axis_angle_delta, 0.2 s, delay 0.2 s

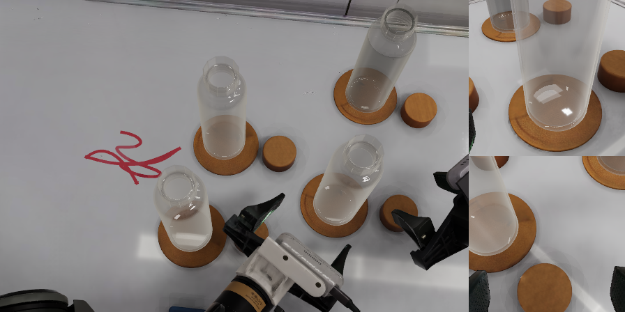R 313 -258 102, 49 52 -70, 71 -70 -2, 73. L 267 -116 83, 77 -53 -36, -57 -82 1, 100. Camera 68 -36 855, 35 3 -94, 9 -100 0

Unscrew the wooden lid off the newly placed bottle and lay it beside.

right position: 0.0 0.0 0.0; rotation: -0.91 -0.34 0.22 0.1; gripper: 7.4
left position: 0.0 -0.2 0.3; rotation: -0.55 -0.71 -0.44 0.8; gripper: 10.0
